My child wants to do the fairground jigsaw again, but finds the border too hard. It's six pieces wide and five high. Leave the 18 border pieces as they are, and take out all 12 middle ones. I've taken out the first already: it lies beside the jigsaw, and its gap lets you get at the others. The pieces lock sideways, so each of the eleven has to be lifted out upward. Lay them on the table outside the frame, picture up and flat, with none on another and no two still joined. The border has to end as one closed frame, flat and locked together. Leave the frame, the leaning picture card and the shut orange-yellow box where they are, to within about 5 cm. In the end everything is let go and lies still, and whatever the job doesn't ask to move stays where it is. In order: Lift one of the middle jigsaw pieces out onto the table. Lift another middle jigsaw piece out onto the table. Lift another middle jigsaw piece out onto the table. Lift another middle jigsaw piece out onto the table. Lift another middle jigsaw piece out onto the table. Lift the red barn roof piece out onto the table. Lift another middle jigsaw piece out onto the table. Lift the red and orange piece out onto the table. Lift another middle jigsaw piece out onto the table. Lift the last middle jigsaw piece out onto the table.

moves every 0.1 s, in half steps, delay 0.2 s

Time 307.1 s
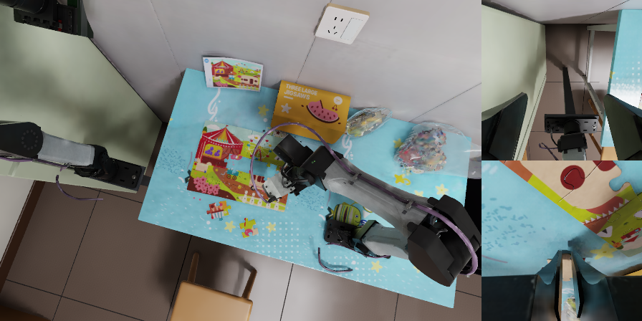C580 R549704278497600501448498585010 L404635352513588546597498475087

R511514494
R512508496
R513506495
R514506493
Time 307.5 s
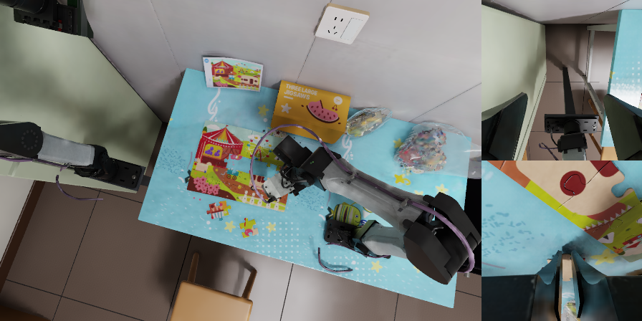C580 R549705279497600501447497585010 L404635352513588546597498475087

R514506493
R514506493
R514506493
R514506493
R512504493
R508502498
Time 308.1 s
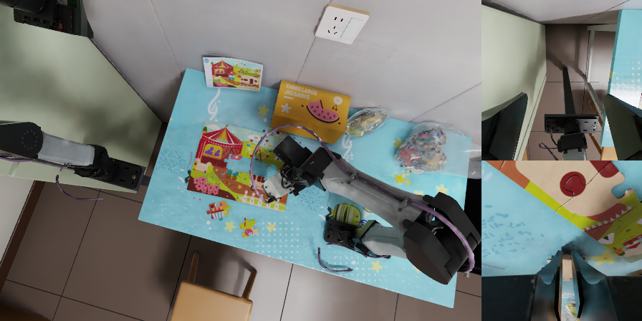C580 R549706278498600501447498585010 L404635352513588546597498475087

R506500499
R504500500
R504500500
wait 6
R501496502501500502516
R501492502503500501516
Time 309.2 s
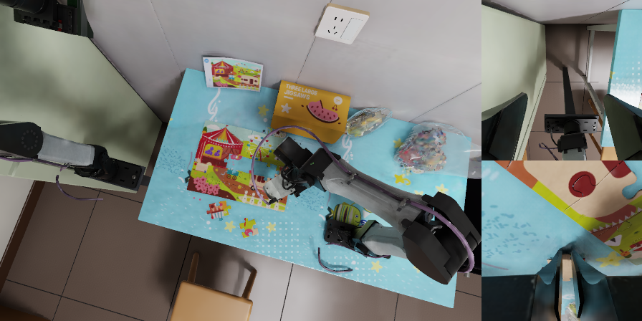C580 R550707277498600500447499585010 L404635352513588546597498475087

R495474507509500509512
R488456511515500515500
R470440511514484513500
R453432509509470509500
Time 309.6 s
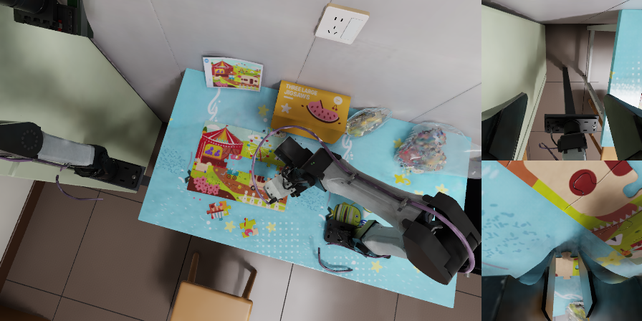C580 R550704278495600503447495585026 L404635352513588546597498475087

R429446503504458503500
R410456500503452501500
R425476494501462497500
R427488491497464495500
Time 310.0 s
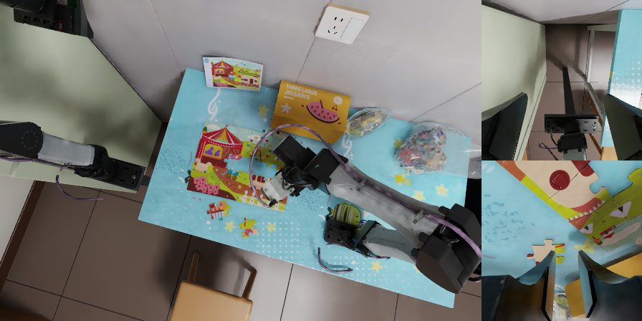C580 R541697280491599506435489575026 L404635352513588546597498475087

R423488491497462495500
R425486494500466496500
R418488494501464497500
R417488492500462496500
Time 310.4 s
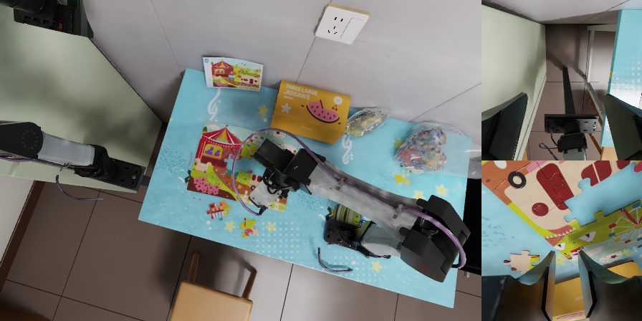C580 R528697280492600504421492561026 L404635352513588546597498475087

R425488494500464496500
R426490492500462496500
R435492492500464496500
R436494491500464496500
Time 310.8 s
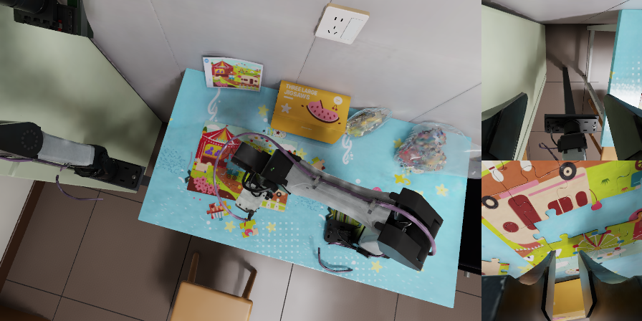C580 R517697280493600503412492547026 L404635352513588546597498475087

R456494489500474496500
R465500489500472496500
R470502491500470496500
R469504492500470496500
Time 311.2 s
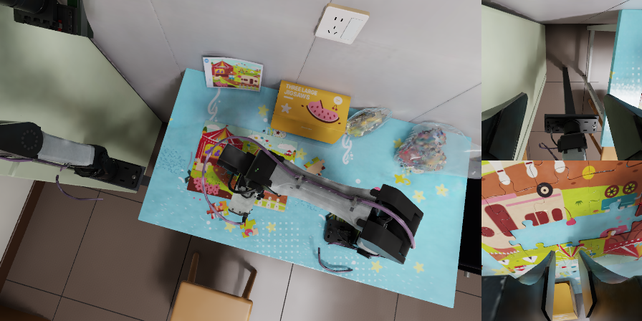C580 R511698279493600502407493536026 L404635352513588546597498475087

R473508492501476497500
R480508492502484499500
R483510493500490500500
R486514494500494500500
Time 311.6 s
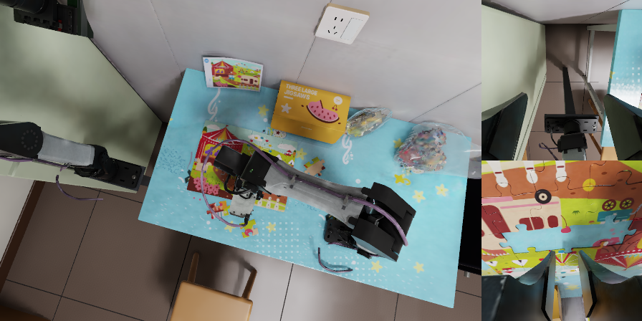C580 R509700279495600501403495525026 L404635352513588546597498475087

R486520494
R486520494
R489516492
R491512491
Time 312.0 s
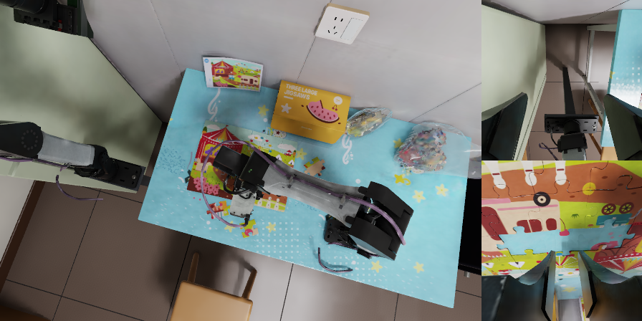C580 R508702279495600501403495525026 L404635352513588546597498475087

R491510491
R491508491
R491508491
R491508491
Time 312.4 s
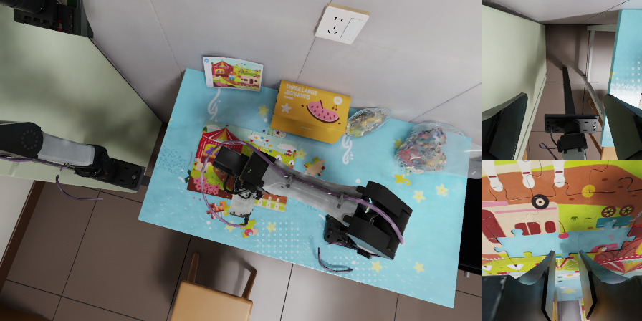C580 R508702280495600502403494525026 L404635352513588546597498475087

R491508491
R491508491
R491508491
R491508491
R491506491
R493502495
R496500497
hold
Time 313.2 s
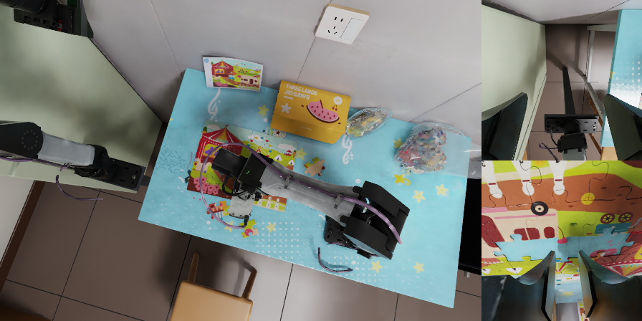C580 R507703278495600501403495523026 L404635352513588546597498475087

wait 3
R502504499
R504510498498500496500
R506516499
R506514499
R505514497498500496500
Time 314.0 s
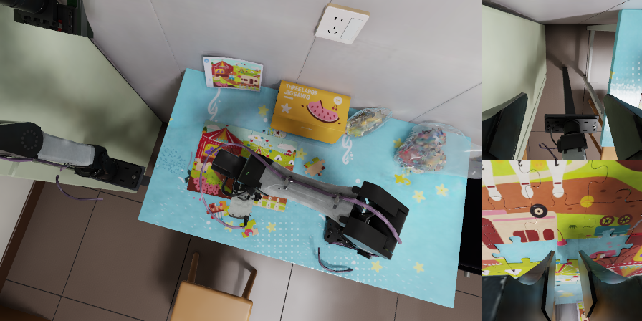C580 R507705278496600501403496523026 L404635352513588546597498475087

R505514497497500495500
R506514499
R505512497
R504506498
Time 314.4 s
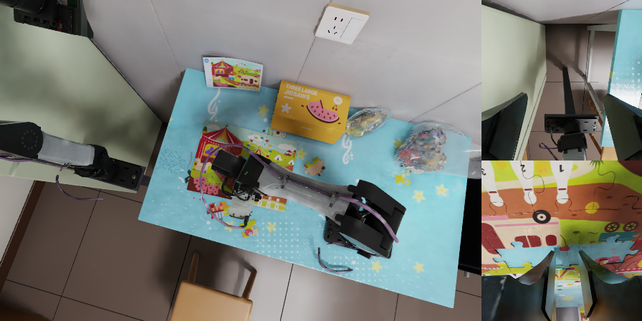C580 R508707278498600500403498523026 L404635352513588546597498475087

hold
hold
R502502499
R502502499
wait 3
R500500500500500500482
R500496500500500500482
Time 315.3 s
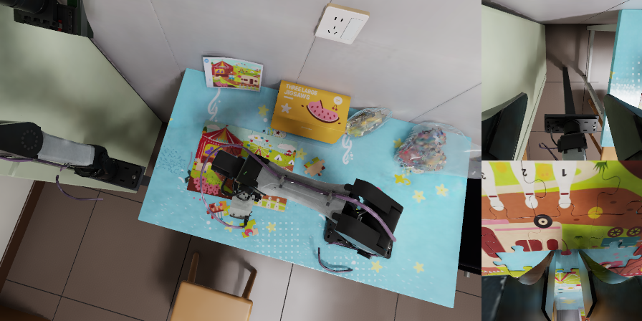C580 R508707278498600500403498523022 L404635352513588546597498475087

R498492501501500502489
R496486502502500504500
R495480503503500505500
R493472504504500507500
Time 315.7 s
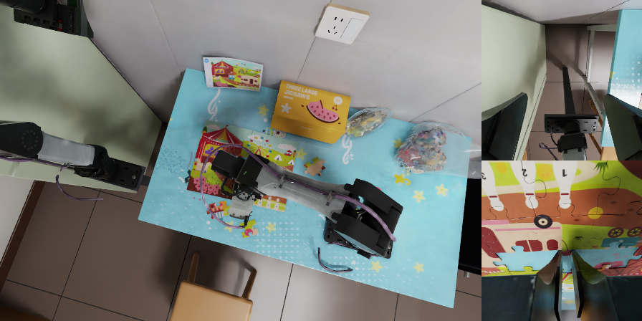C580 R508707278498600500403498523010 L404635352513588546597498475087

R491464505506500511500
R489456506507500512500
R488448507507500514500
R486440507508500516500
R486438507509500518500
R488438507509500518500
R491454505507500512500
R495472503504500507500
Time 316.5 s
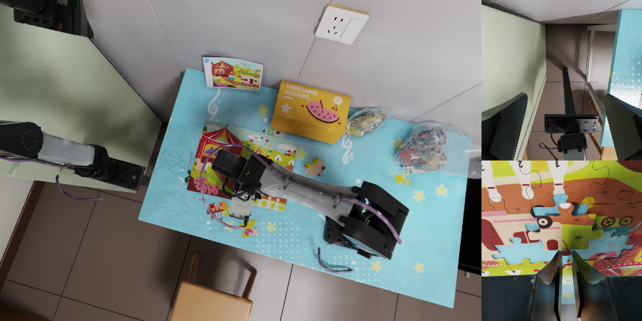C580 R507702279493600502403493523010 L404635352513588546597498475087

R496486502
R498492501501500502500
R500496500
R500502500500500500500
R502504499
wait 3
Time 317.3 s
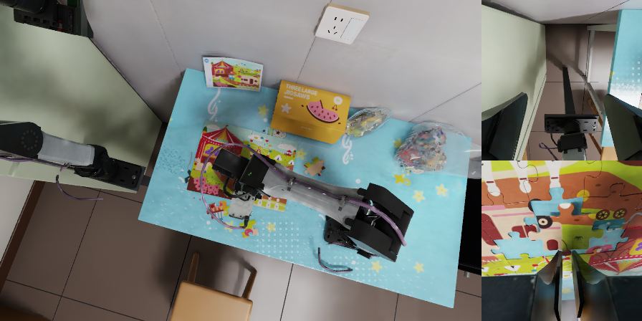C580 R507702278493600502403493523010 L404635352513588546597498475087

hold
hold
hold
hold
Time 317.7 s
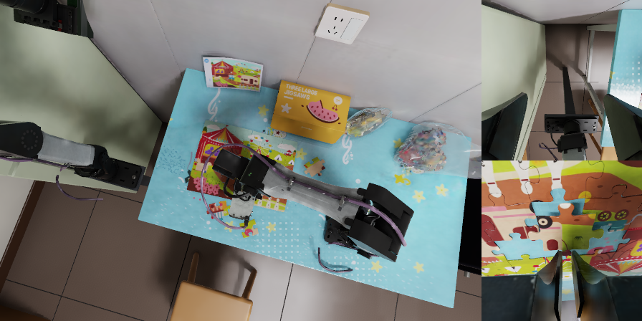C580 R507702278493600502403492523010 L404635352513588546597498475087

R509480482499506498500
R520462465498510496500
R535460441498514496500
R551458426498518496500
R558460429498520496500
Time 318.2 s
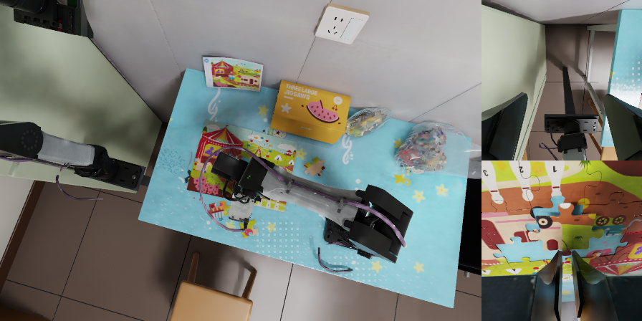C580 R507702274494600502403494523010 L404635352513588546597498475087

R557464432498522496500
R557472432498524496500
R558478431500524496500
R559478428501524497500
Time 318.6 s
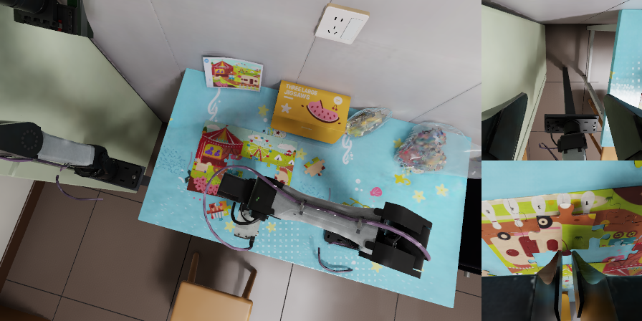C580 R514699262496600501404496528010 L404635352513588546597498475087

R557476427499524498500
R555476433499524498500
R555480433499526498500
R556486434499526498500
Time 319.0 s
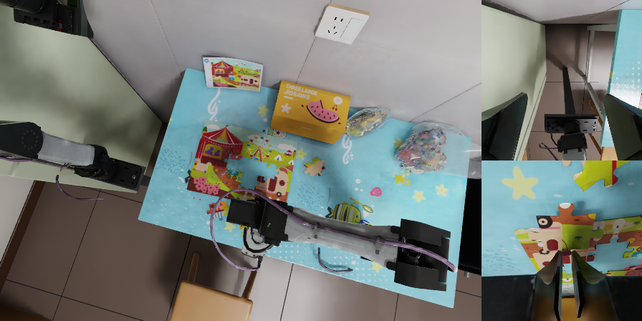C580 R521699249497600500406497534010 L404635352513588546597498475087

R551488446499526498500
R541496458499526498500
R533504469499526498500
R526504480499522498500
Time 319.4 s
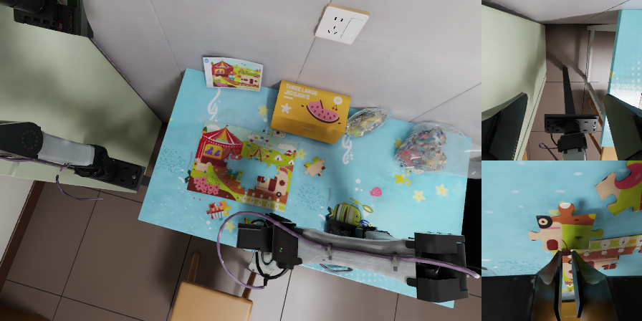C580 R528700240500600500408500540010 L404635352513588546597498475087

R513508491499518503500
R501508497501514506500
R497512499501510506500
R496508500501508506500
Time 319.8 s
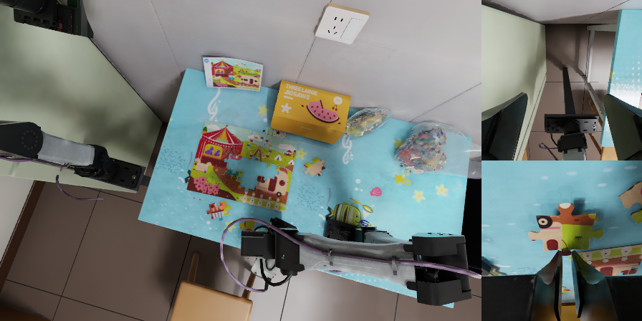C580 R531703238502600500411502545010 L404635352513588546597498475087

R496508500500506504500
R496510500500506504500
R497514499501506502500
R498516501501506502500
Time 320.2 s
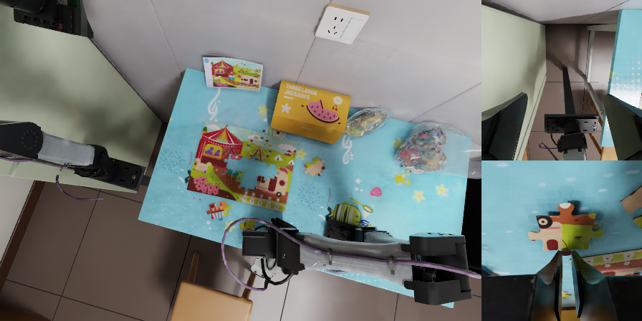C580 R530705238500600500411500546010 L404635352513588546597498475087

R498514501501506502500
R500506500501506502500
R498500501501506502500
R498498501501506502500
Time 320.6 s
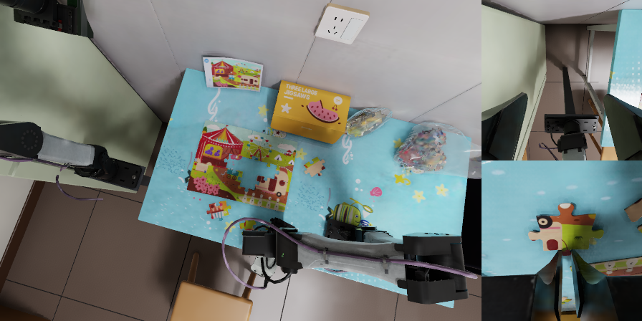C580 R530707238500600500411500546010 L404635352513588546597498475087

R500498500501506502500
R500498500500506500500
R502498499500506500500
hold
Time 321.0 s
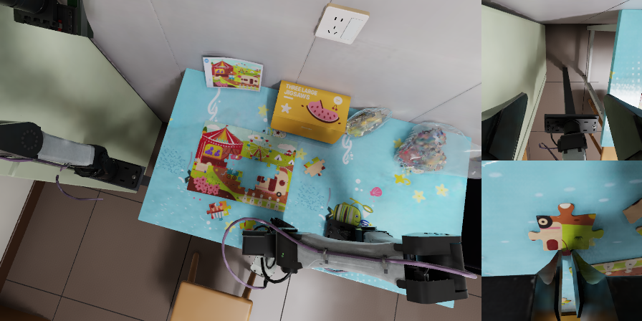C580 R530707238500600500411500546010 L404635352513588546597498475087

R503496501500506500500
hold
R500494500501506502516
R500492500499506503516
R491474500500506513512
R482456500500506522500
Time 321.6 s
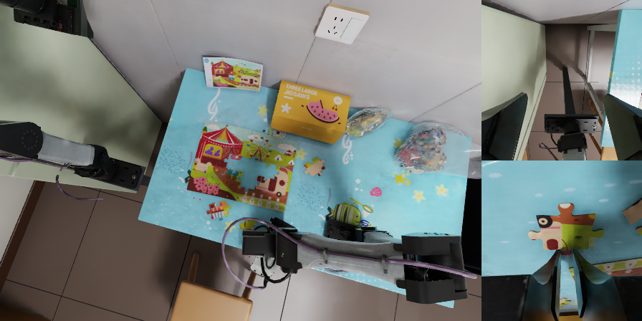C580 R530707238500600500411500546025 L404635352513588546597498475087

R482438517501500520500
R481428533501496515500
R484440560503490505500
R485450583503488501500
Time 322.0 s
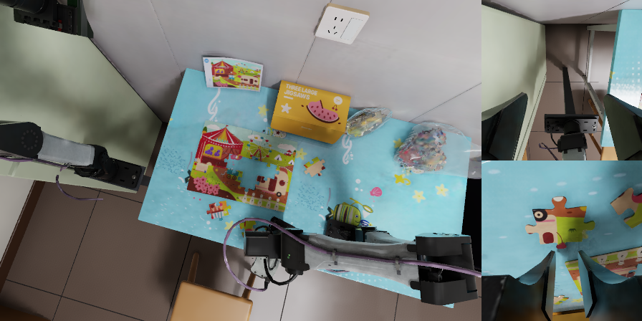C580 R528703239493600500411494545026 L404635352513588546597498475087

R491462568502488499500
R493474567503484496500
R493482572502482495500
R490484571502484495500
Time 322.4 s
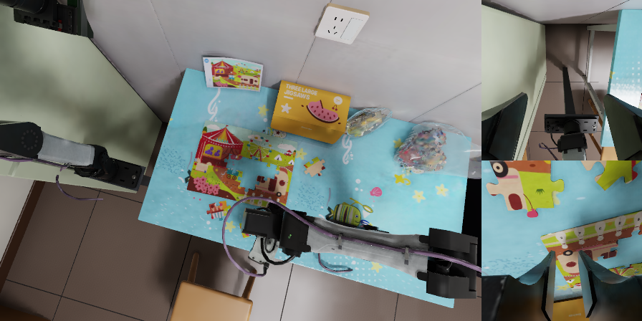C580 R526698251492600501409492541026 L404635352513588546597498475087

R488482581501486497500
R484482581501482497500
R487482586501484497500
R487484586501482497500
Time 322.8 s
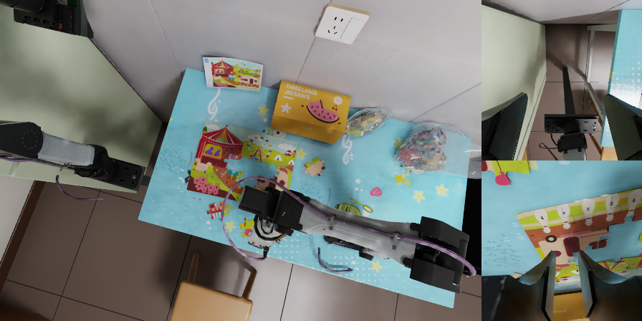C580 R524698264494600502407493536026 L404635352513588546597498475087

R488486581503482496500
R490488571501484497500
R495486550501488497500
R497490542501488497500
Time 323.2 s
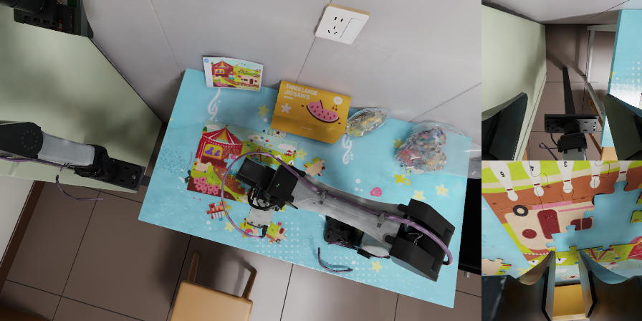C580 R521699276494600503405494530026 L404635352513588546597498475087

R499494537501488497500
R499498537501490497500
R499494528501492497500
R495494521
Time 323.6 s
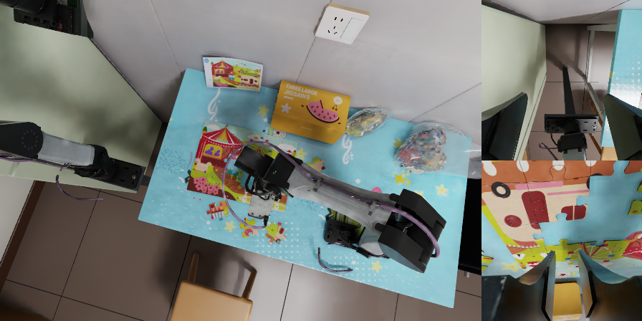C580 R521701280496600502403495525026 L404635352513588546597498475087

R495496516
R495500516
R495504516
R497506515
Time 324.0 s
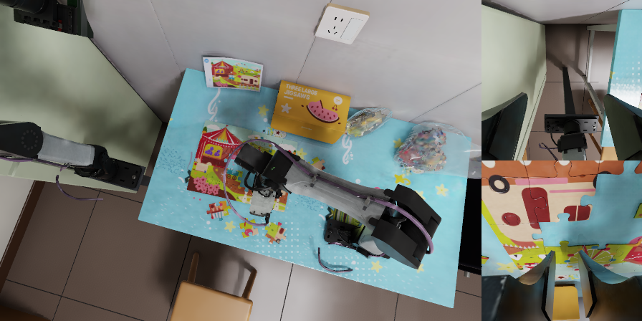C580 R521702280497600502402497522026 L404635352513588546597498475087

R499508514
R501506511
R505504509
R506502508
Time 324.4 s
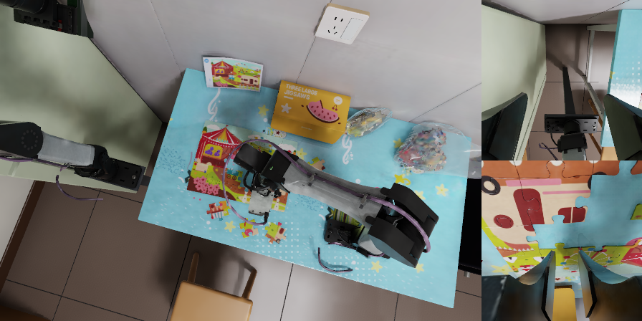C580 R520703281496600503402495522026 L404635352513588546597498475087

R506500508
R506500508
R506500508
R506500508
R506500508
R506500508
R506500508
R506500506
R505498504
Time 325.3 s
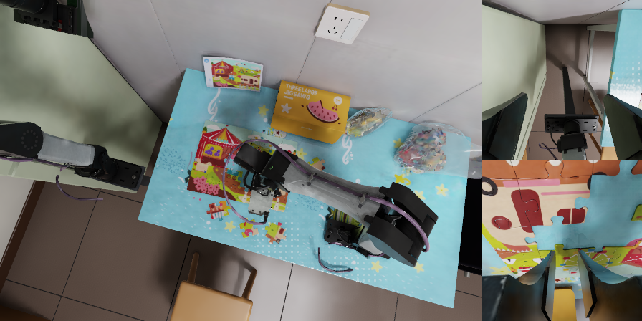C580 R520703282496600503403495523026 L404635352513588546597498475087

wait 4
R504506500499502498500
R506510499498502496500
R509516500495502496500
R508514498
R507516496495502496500
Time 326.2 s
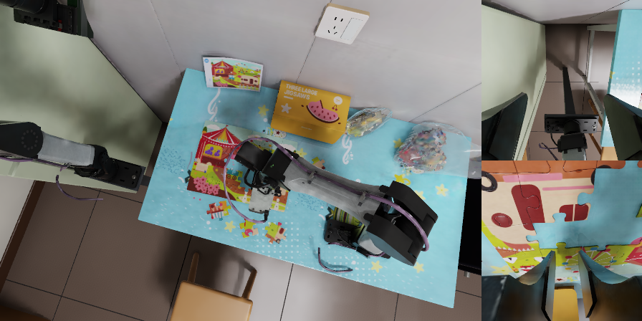C580 R521704282497600502403496523026 L404635352513588546597498475087

R506516494
R503514494
R503512494496500497500
R500508496
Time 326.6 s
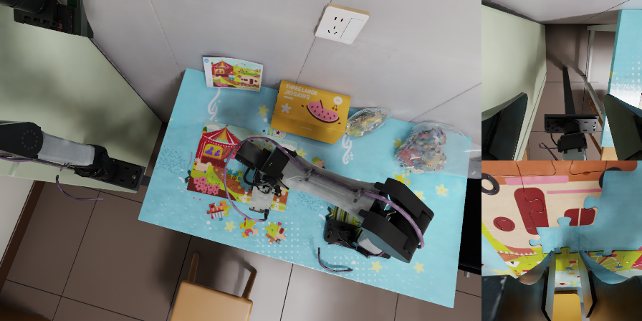C580 R522706282499600501403499524026 L404635352513588546597498475087

R499506498
R498502496
hold
hold
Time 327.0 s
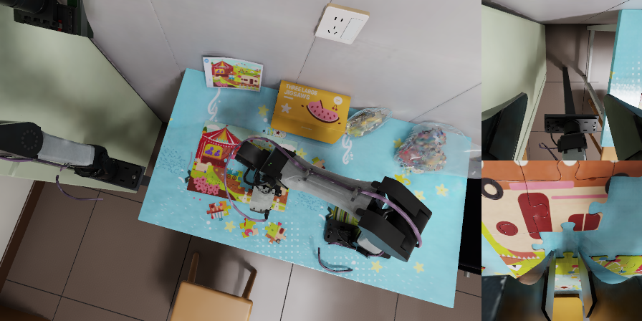C580 R523707282500600500403500524026 L404635352513588546597498475087

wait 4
R499500498500500500482
R500498500500500500482
R498494501501500502489
R496488502
R495482503503500505500
